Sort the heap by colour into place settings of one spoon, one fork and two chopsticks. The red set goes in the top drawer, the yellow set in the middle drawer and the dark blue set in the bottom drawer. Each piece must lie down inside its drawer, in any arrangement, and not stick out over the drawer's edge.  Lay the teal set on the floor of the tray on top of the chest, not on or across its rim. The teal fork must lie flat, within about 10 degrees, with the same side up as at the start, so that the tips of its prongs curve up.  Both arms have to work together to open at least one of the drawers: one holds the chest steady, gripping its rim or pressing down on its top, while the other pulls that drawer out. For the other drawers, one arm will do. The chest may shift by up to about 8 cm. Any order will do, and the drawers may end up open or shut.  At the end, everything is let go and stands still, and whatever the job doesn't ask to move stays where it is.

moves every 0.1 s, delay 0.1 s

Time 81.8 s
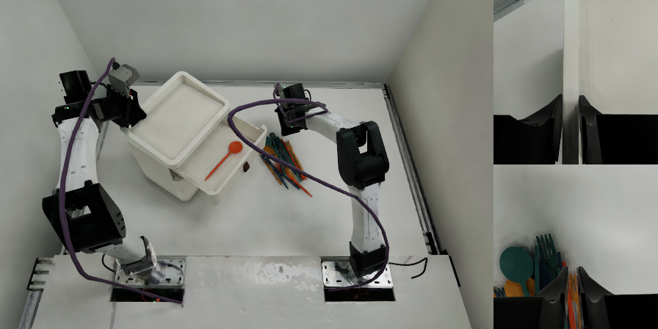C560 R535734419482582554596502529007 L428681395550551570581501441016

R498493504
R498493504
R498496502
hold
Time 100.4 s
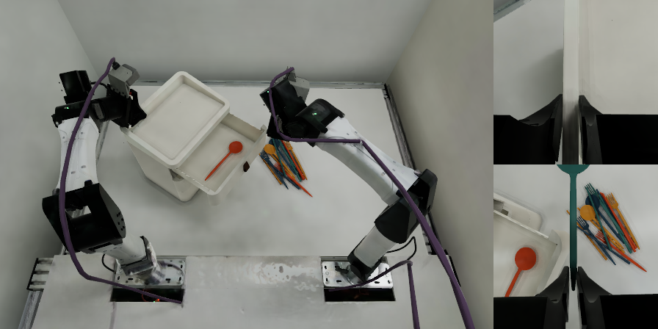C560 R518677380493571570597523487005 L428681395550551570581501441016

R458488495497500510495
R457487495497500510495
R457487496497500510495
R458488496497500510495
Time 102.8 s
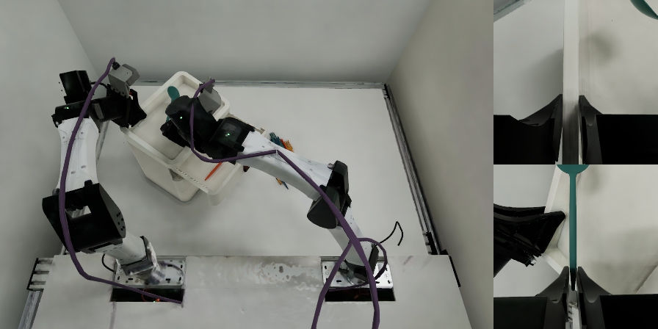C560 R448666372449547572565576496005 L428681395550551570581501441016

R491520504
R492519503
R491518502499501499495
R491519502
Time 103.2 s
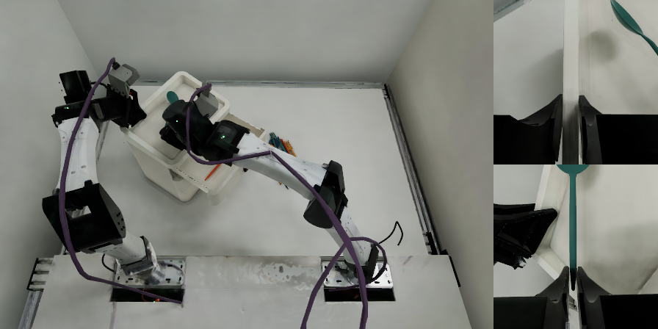C560 R447670373450548572566575495005 L428681395550551570581501441016

R492520502499500498495
R493517503500501498514
R494514504500501499512
R495512504500501499510
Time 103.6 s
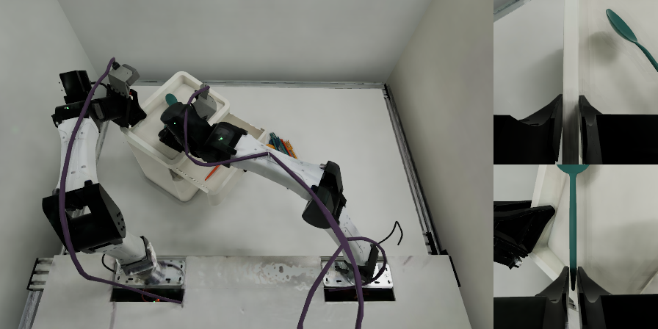C560 R446672372450549572566575495011 L428681395550551570581501441016

R495511503
R495511503
R496510503
R497506502
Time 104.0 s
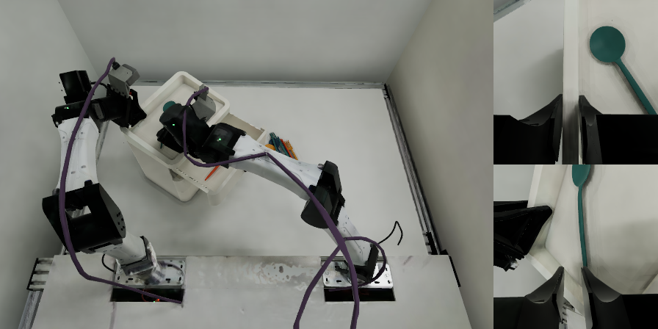C560 R445674372451549572567574495017 L428681395550551570581501441016

hold
R500497501
R500496500
R500497500
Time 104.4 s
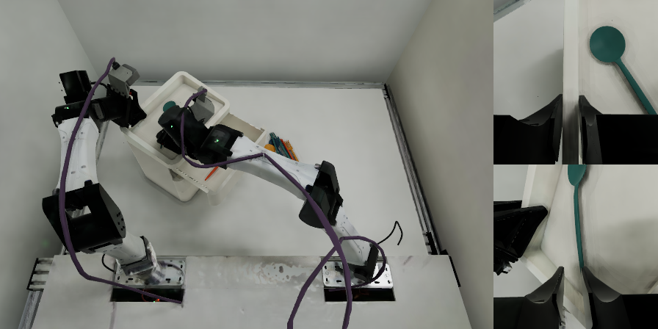C560 R445675373451550572567574495017 L428681395550551570581501441016

R500497500
R501498500
R500498500
R500498500
R501498500
R500498500
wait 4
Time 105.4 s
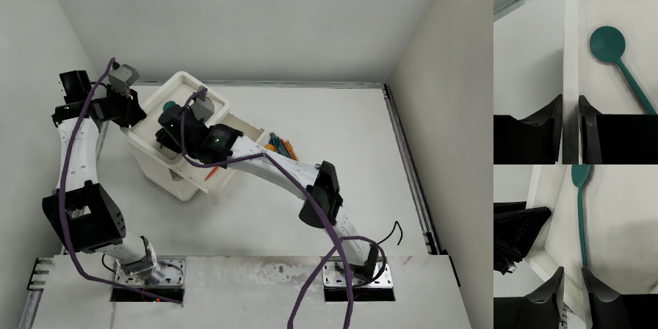C560 R445674373451549572566575495017 L428681395550551570581501441016

R501502500
R507488503500501501506
R513475507501501502506
R522462514502503504505
R530453521502505504500
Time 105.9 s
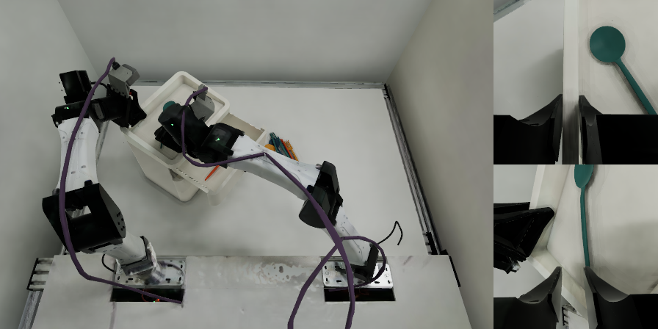C560 R445672373450548572566575495022 L428681395550551570581501441016

R538460529503507503500
R543465535504508502500
R543478536504509500500
R542486535505509498500
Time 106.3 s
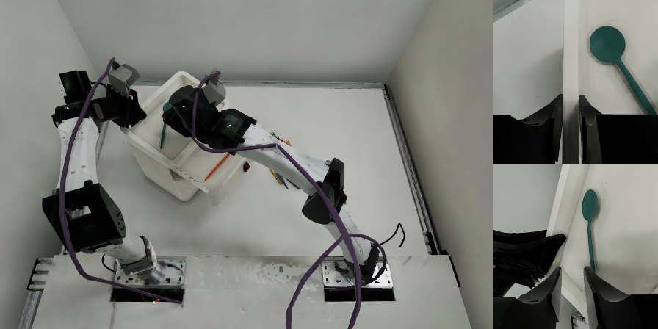C560 R452663382454545577562578492022 L428681395550551570581501441016

R539490535506508498500
R538490535506508498500
R540489535506506497491
R542486536506505497491
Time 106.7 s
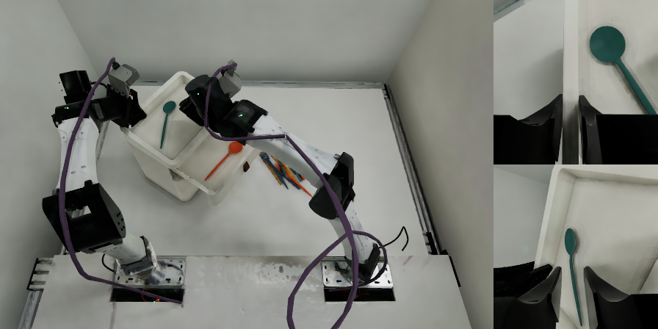C560 R462665393462545581564576488021 L428681395550551570581501441016

R543487534505504495493
R543492530503500493500
R541497526501496491500
R540501522499493490500
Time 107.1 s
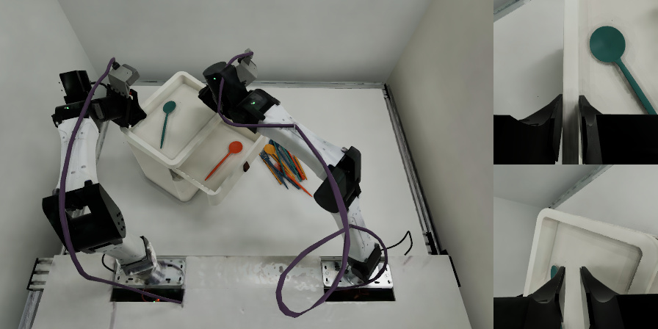C560 R473666405470544585567573485014 L428681395550551570581501441016

R540506519497490488500
R540511516495489487500
R539514513494487486500
R537517512494487485500
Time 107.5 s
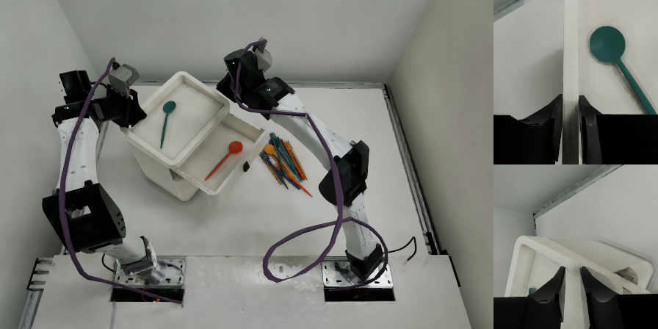C560 R485669415472549582574566486014 L428681395550551570581501441016

R535519513494486485500
R533522514494486485500
R530534512493486484500
R529545509493486483500
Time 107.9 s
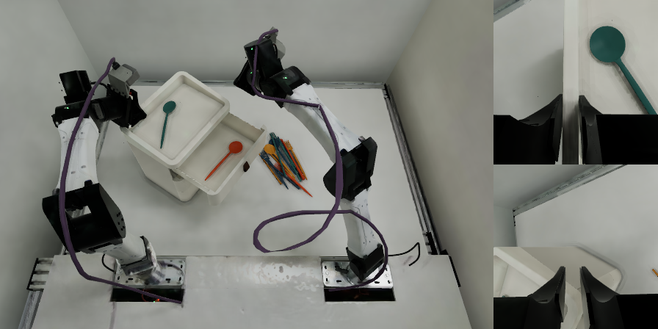C560 R496672421472555579582556490014 L428681395550551570581501441016

R527550506493487483500
R524555501494487483500
R522554500497487485500
R520551500499487486500
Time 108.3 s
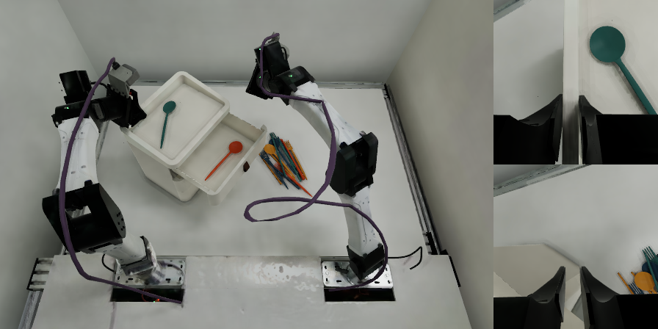C560 R505686423476564573591542493014 L428681395550551570581501441016

R518542500502488488500
R517526502506488491500
R516520503508488492500
R517519503508488492500
